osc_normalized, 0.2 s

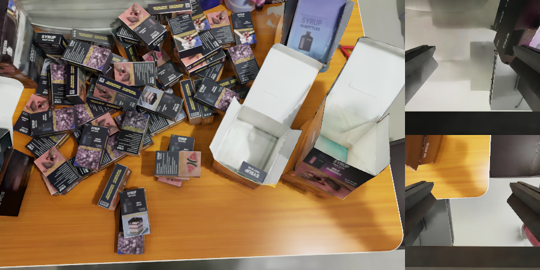R 391 -484 223, -2 -2 -100, -2 -100 2, 74. L 394 475 279, -2 0 -100, 1 -100 0, 74. Camera 353 -82 728, 28 -3 -96, -2 -100 2

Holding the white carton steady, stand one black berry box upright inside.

[0.000, 0.000, 0.000, 0.000, 0.000, 0.000, -1.00, -0.050, -0.083, -0.019, -0.010, 0.031, -0.098, -1.00]
